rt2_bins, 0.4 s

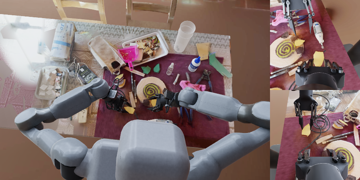R 350 -64 139, 4 56 -83, 100 -9 -1, 59. L 311 53 111, -13 -56 -82, -98 22 0, 38. Camera 21 7 1380, 31 2 -95, 10 -99 2

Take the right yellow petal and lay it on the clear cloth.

0 168 68 93 144 126 171 59 91 172 91 128 127 162 255
